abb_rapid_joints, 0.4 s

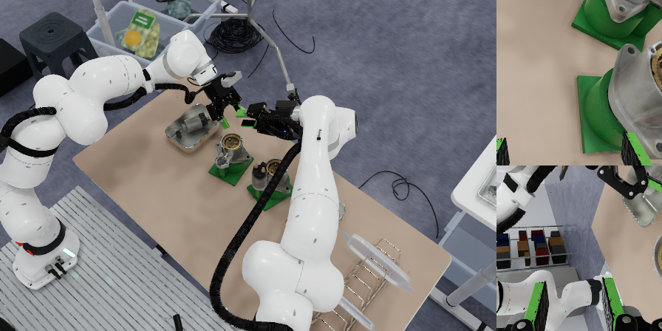R joints 8 44 23 -65 58 101 -17, 610 82 268, -35 89 -29, 21 -23 -95, 47. L joints -13 36 13 -83 -59 104 99, 686 185 100, -8 -71 -70, -97 -12 23, 90. Camera -37 -475 1303, 42 35 -83, 64 -77 0
T_ROB_R: MoveAbsJ [7.9,44.1,23.0,-64.5,58.2,101.1,-17.1], vmax, fine, tool0;
T_ROB_R: g_MoveTo 47.2;
T_ROB_L: MoveAbsJ [-13.2,35.8,13.1,-83.4,-58.6,104.3,99.3], vmax, fine, tool0;
T_ROB_L: g_MoveTo 90.2;

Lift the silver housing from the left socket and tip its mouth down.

T_ROB_R: MoveAbsJ [4.4,43.2,28.0,-69.5,68.1,102.3,-22.1], vmax, fine, tool0;
T_ROB_L: MoveAbsJ [-5.0,48.8,5.3,-61.6,-58.1,80.0,113.8], vmax, fine, tool0;
T_ROB_L: g_MoveTo 90.4;
